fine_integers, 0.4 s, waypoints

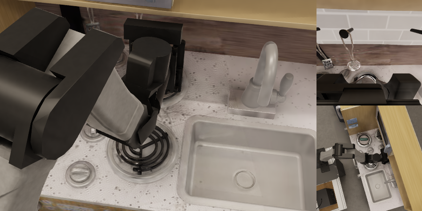R 525 -127 60, 96 -3 -29, -3 -100 2, 46. Camera 2 -198 645, 59 9 -80, 15 -99 0
52529,-12706,5952,24969,-173,18561,4575

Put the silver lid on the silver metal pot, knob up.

52174,-12101,3931,25603,-401,17732,4678
